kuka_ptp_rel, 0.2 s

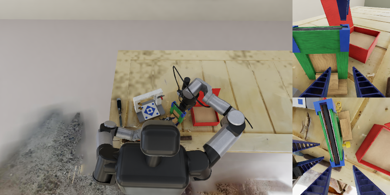R joints -90 -71 68 -95 -99 92 -72, 396 -239 203, 3 2 -100, 50 -87 0, 43. L joints -58 28 -87 -108 -34 48 -1, 359 -182 118, 61 -76 -21, -78 -62 -2, 43. Camera -134 11 1269, 51 3 -86, 2 -100 -2

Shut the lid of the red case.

R: PTP_REL {A1 -0.15, A2 -0.65, A3 -0.55, A4 6.27, A5 -1.44, A6 -0.67, A7 7.55}
R: GRIP(44.2)
L: PTP_REL {A1 -0.03, A2 -0.15, A3 0.02, A4 0.16, A5 0.00, A6 -0.02, A7 0.00}
L: GRIP(44.4)
